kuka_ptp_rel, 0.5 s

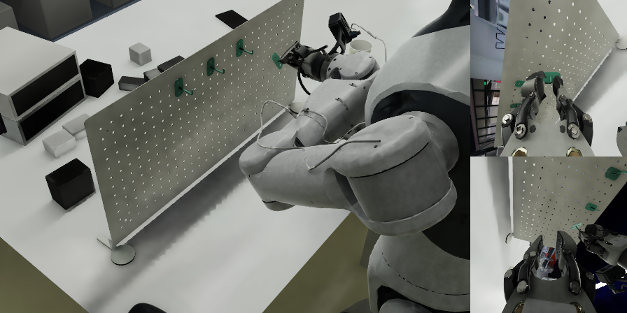R joints -91 -33 32 -119 -167 8 60, 350 -197 171, 99 11 -7, 3 30 95, 25. L joints 30 -102 -5 -84 107 17 -76, 449 -210 296, 92 -29 -27, -38 -39 -84, 14. Camera -142 739 989, 46 -58 -67, -78 -63 0

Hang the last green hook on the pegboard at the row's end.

R: PTP_REL {A1 3.55, A2 1.09, A3 -4.10, A4 0.00, A5 1.09, A6 0.48, A7 1.99}
R: GRIP(26.4)
L: PTP_REL {A1 -8.17, A2 1.52, A3 6.48, A4 5.55, A5 8.00, A6 -11.35, A7 11.05}
L: GRIP(0.0)
